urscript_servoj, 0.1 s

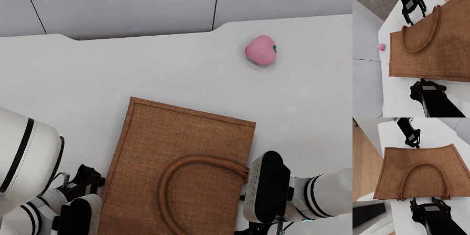R joints 25 102 -136 -99 42 62 -12, 236 -54 38, 11 38 -92, 94 -33 -2, 62. L joints -77 -106 80 -89 -141 -75 239, 333 206 37, 47 -39 -79, -75 30 -59, 2. Camera 99 86 785, 42 -5 -90, -12 -99 0
servoj([0.4352, 1.7740, -2.3756, -1.7267, 0.7312, 1.0875, -0.2061]) # right
rq_move(0) # right
servoj([-1.3519, -1.8576, 1.4034, -1.5616, -2.4567, -1.3038, 4.1688]) # left
rq_move(246) # left

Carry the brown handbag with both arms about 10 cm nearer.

servoj([0.4224, 1.7917, -2.3851, -1.6916, 0.7283, 1.0373, -0.2291]) # right
servoj([-1.3146, -1.8751, 1.3972, -1.5053, -2.4521, -1.2950, 4.1614]) # left
rq_move(247) # left
